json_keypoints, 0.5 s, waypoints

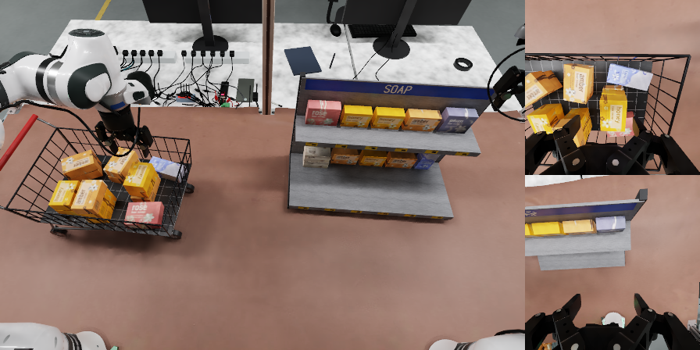R 514 -576 499, -8 0 -100, -10 -100 1, 89. L 517 409 292, -18 4 -98, -10 -100 -2, 89. Camera -6 10 1011, 54 1 -84, 2 -100 0
{"right": {"points": [522.8, -575.3, 618.5, 519.0, -521.4, 498.3, 508.6, -629.8, 499.3]}, "left": {"points": [538.8, 404.8, 409.9, 511.9, 354.7, 291.0, 522.4, 463.4, 293.0]}}

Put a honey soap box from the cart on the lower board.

{"left": {"points": [539.3, 396.5, 402.9, 513.2, 344.3, 284.7, 522.8, 453.1, 284.9]}}
